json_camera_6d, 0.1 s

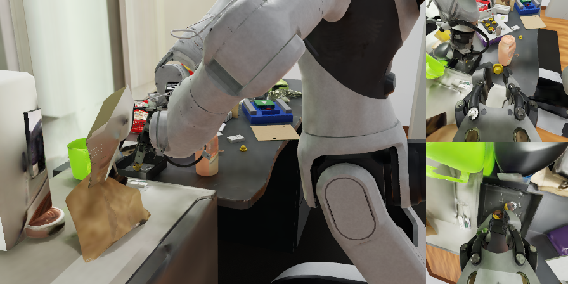R -201 49 1297, -41 88 24, 18 -18 97, 21. L -57 -11 1153, 4 4 100, 100 1 -4, 21. Camera 543, -1 -94 -35
{"right": {"position": [-0.201, 0.049, 1.297], "rotation": [-0.894, -0.440, 0.081, 0.176, -0.180, 0.968], "gripper": 0.021}, "left": {"position": [-0.057, -0.011, 1.153], "rotation": [0.011, -0.999, 0.035, 0.999, 0.010, -0.040], "gripper": 0.021}}

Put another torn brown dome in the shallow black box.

{"right": {"position": [-0.199, 0.056, 1.297], "rotation": [-0.895, -0.437, 0.094, 0.184, -0.169, 0.968], "gripper": 0.009}, "left": {"position": [-0.056, -0.013, 1.155], "rotation": [0.007, -1.000, 0.031, 0.999, 0.006, -0.044], "gripper": 0.009}}
